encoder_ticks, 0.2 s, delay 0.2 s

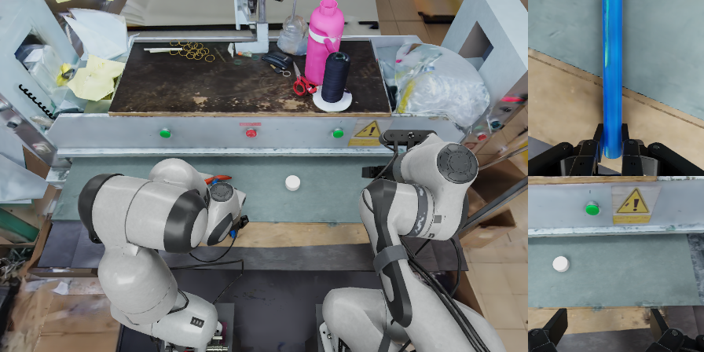R joints -4 -63 -7 -160 -3 126 -8, 352 -312 445, 47 -1 -88, -2 -100 -1, 88. L joints -16 7 0 -166 13 175 -51, 330 146 60, 4 1 -100, 38 -93 1, 21. Camera -108 -1 1203, 51 2 -86, 1 -100 -2
1998,1337,1964,223,2016,3481,1958,88,1869,2130,2053,163,2197,4038,1462,21

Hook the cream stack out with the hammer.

1998,1337,1964,223,2016,3481,1958,88,1793,2140,2111,179,2291,4038,1357,0
